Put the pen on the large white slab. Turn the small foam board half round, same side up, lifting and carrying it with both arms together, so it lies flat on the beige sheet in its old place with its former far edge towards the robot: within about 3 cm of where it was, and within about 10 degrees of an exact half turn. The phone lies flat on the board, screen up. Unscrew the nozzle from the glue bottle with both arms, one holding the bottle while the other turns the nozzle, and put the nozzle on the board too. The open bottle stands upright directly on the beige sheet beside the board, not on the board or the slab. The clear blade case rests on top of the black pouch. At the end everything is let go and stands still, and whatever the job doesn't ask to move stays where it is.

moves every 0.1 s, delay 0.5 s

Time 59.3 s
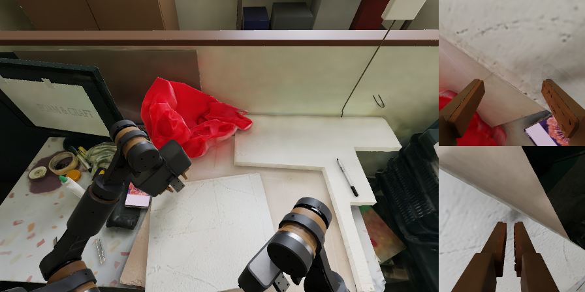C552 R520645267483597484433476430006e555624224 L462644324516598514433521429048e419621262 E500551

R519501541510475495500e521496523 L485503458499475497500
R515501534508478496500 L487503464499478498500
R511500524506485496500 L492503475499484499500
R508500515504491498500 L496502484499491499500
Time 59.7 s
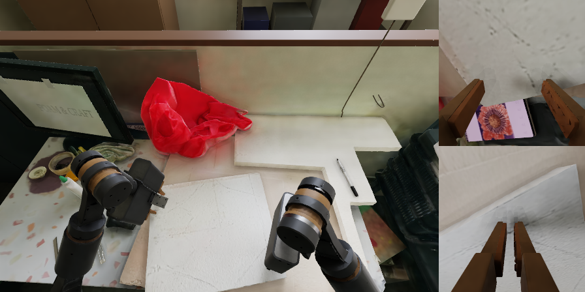C552 R531646284495600496472494404006e569626240 L450644308512598518474520406048e422630246 E500551

R504501507501495499500 L498501492499496499500
R502500501e495501497
Re494502495
hold
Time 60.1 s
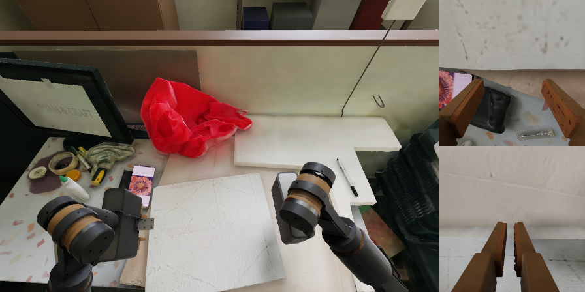C552 R538646300501600509509509401006e578625251 L444645291507598521511520403048e425634230 E500551

hold
hold
R499503501501500501500 L499502498
R498505502501499501500 L499504496500499501500
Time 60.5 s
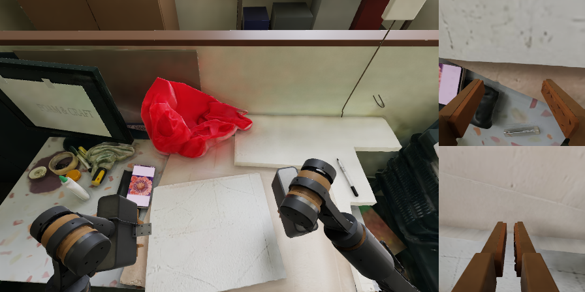C552 R539646303501599512516511402006e580624253 L443645288507598521517519403048e426635226 E500551

R498511501500498502500 L499510496500498501500
R498517501500498504500 L499516496
R499517499499500503500e499508484 L500517497500499501500
R499515498499500503500e495507484 L501515498
R495509498499500503500 L504509499
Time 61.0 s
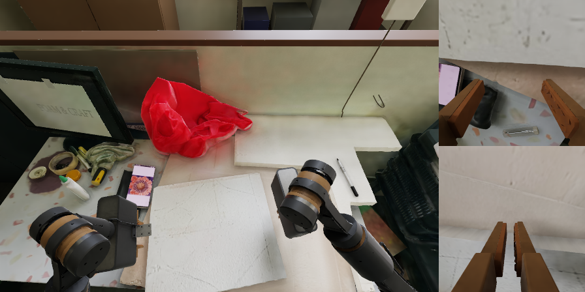C552 R539646303500599512516512402006e580625252 L443646288507598521517519403048e426635225 E500551

R494504498 L506505500
R493501498500500501500 L507502501
R493500499 L507500502
R495501499 L506500501500500499500
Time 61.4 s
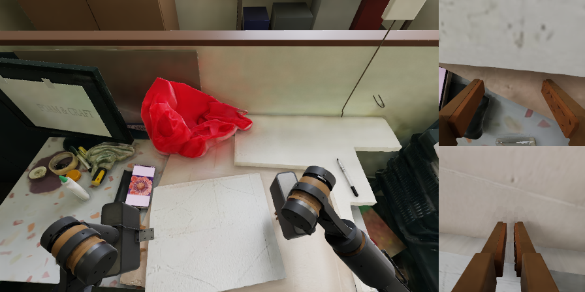C552 R538653304496599512518512402006e581627248 L444651287506597521519520404048e424636220 E500551

R497501499499500501500 L504501500e508498496
R498501499e493501495 L503501500e507498497
Re494501495 L503501500
R498500498 L502501500
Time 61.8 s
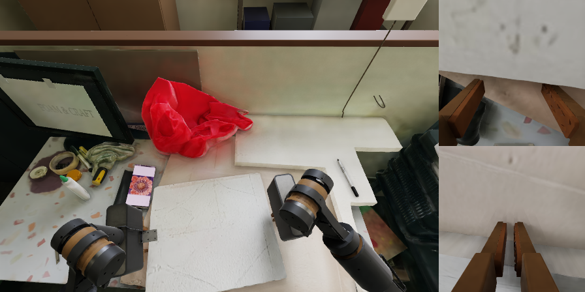C552 R535654303494599512517513402006e580628246 L445653287505598521519520404048e424637219 E500551

L502501500
L502501500
L502501500
L502501500
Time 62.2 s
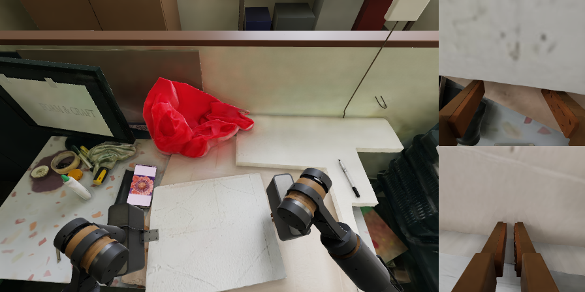C552 R535654303494599511516512402006e579628245 L445653287505598521518520404048e426636218 E500551

L502501500
L502501500
L502501500
R499498499 L502497500
R500495500 L501494500
R499490500 L501491500
R499486499 L502487501
R499485497500501500500 L502485504500501499500
R499486495499503501500e485497497 L501485506500503499500
R499489489498507502500e482499490 L500488512500506500500
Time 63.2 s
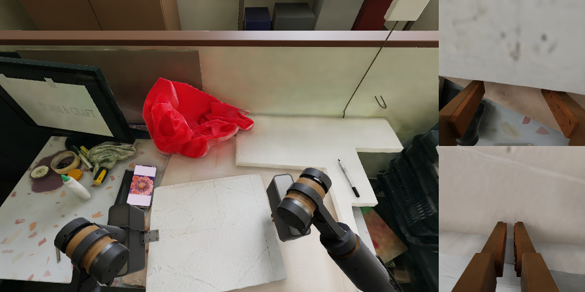C552 R536654303494599510516511402006e578627245 L446653287505598521518519404048e427636219 E500551

R499492483497510502500 L500491517500509500500
R499497477495513501500 L501495523501513500500
R498500472495516501500 L502499529501517500500
R494501466494520501500 L503500534500520500500
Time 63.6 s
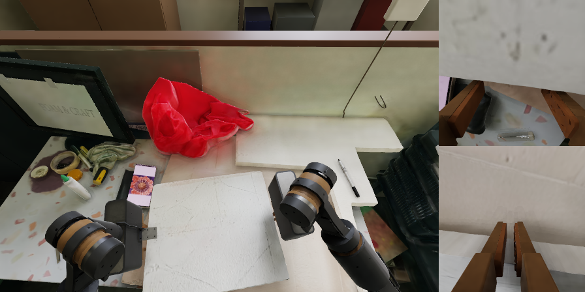C552 R536648302494599510514511402006e575626246 L446647287505598520517519403048e428635224 E500551

R491501461492523501500 L506499538500522500500
R487500460491523503500 L510498539501523500500
R483499461490523504500e468492463 L514498538501524500500
R479499463489523506500e466488463 L518499536500524501500
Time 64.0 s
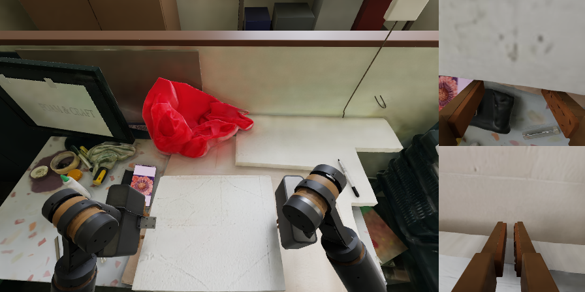C552 R537645294495600506495506400006e568626241 L446644295509598519498519402048e427633234 E500551

R476499464488524507500 L521499534501524502500
R474499467489524507500 L525498531502523502500
R471499469491524507500 L528498529502524502500
R482499483495513504500e490493479 L516499516501513501500e498486520
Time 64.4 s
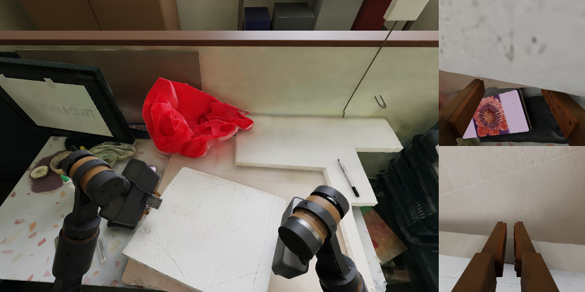C552 R533646278494600496460493409006e559625227 L449644311515598515462519409048e422628249 E500551

R494499496e504503499 L503499504e498496506
Re509507505 Le500500501
R486500490498511503500 L515500508500510501500
R486500490498511503500e497497485 L515501508500510501500e503490511
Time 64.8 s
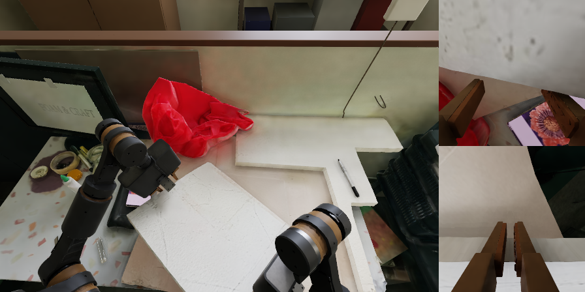C552 R523645262481597484430475433006e547621213 L459644326517598511430519431048e419621263 E500551

R495500495e505504500 L505499502e501497503
R486499491497511503500 L516500509501511500500
R486499491497511503500e498497485 L516500509501511500500e504489511
R481500489498511503500 L519499508500511500500
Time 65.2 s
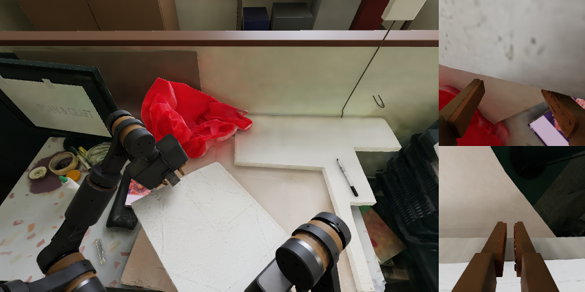C552 R519645259477596483424471442006e546620208 L462644330517598510423519439048e418617267 E500551

R472500488498520502500 L529500511501519501500
R472501487497518502500 L528501509501518501500
R476503491498514502500 L525503506501515500500
R482507495498511502500 L518507503501510500500
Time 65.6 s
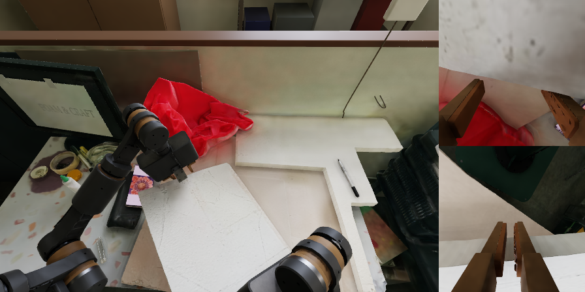C552 R514645255470594483418466455006e546618202 L468643334517598509414519452048e420612272 E500551

R487509496498508501500e506502492 L512511501500507500500e512498497
R494511498499504500500e510507497 L508512500500504500500e511502494
R499513500 L505513498
R500512501 L501513498
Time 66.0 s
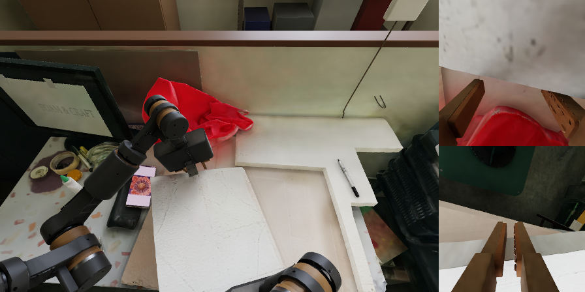C552 R503645250464593488410462478006e544614192 L479644338518598506405519476048e423606277 E500551

R500511500 L500512498
R500509500 L500509499
R500506501 L500506499
R500502501 L501503499e506502496
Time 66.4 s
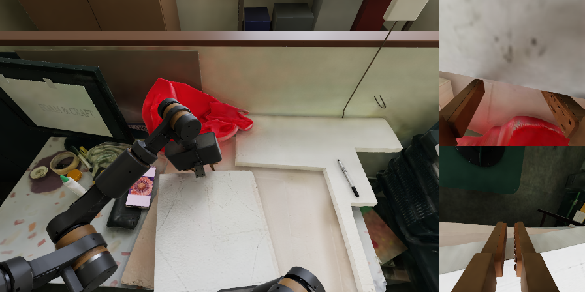C552 R498649249462592490409461487006e545614188 L484648339519598506403519486048e427604277 E500551

L501502498e507501496
L502501498
hold
L501501498
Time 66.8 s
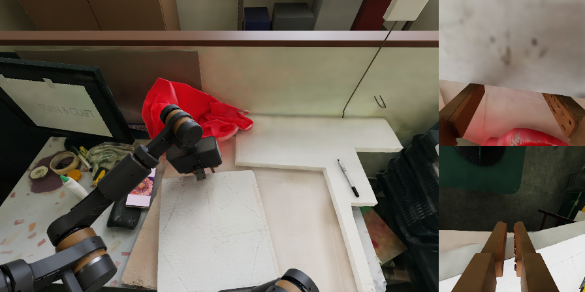C552 R498653249462592490409461487006e547615187 L484652339519598506403519486048e427606276 E500551

L500501498
hold
hold
L501501499
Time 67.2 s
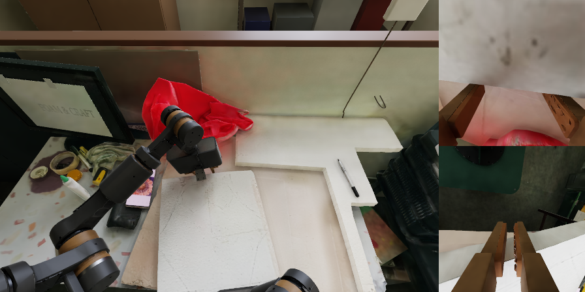C552 R498653249461592490409460487006e547616187 L484652340518598506403519487048e428606275 E500551

R500500499 L501501500
R501500498499500500500 L500501501500499500500
R501497496497500500500 L500498503502499500500
R501494494496500499500 L500495504504500501500
R502487497497500499505 L498490505504500501506
R504482500498499500505 L496485504504500501506
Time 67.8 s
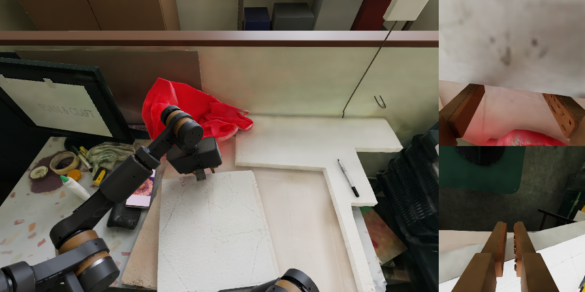C552 R498653249462592490409461487006e547615187 L484652339519598506403519486048e428606275 E500551

R511480509504495501509 L487484500503501503508e502503497
R517481517510492502507 L478485497502501505506e500504496
R525485524516490502509 L467491493500501507508
R530488530520488503507 L458495491499501508506
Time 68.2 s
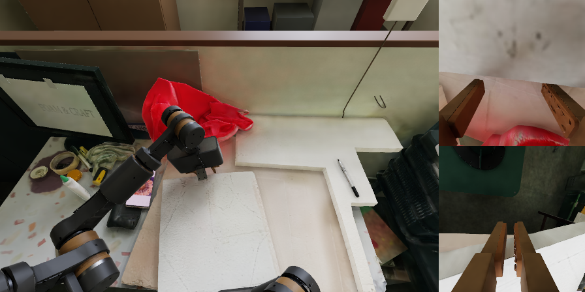C552 R498651248462592487409461488007e545615188 L485651340518598508403519486050e428606275 E500551

R532489531522487503516 L454497491498501509508
R534489532522487502514 L452498490498501510506
R534490532522487502512 L453498490498501510500
R533490532522487503506 L453499490498502510500
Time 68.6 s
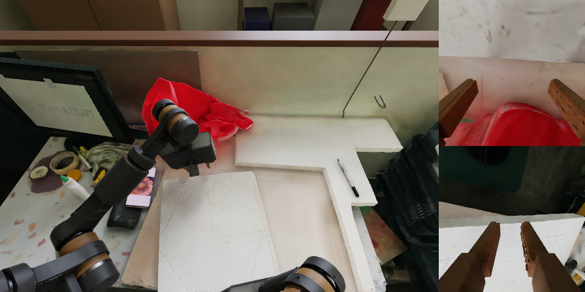C552 R504643253462592493411461477019e546616193 L477644339512599512402514488061e427607275 E500551

R534490531522487503509 L455501492499502510500
R534489531522487503507 L458503493500501509500
R531491527519489502500e536511505 L465504494500501508500
R528492525517491501500e531508502 L470505496500501508500
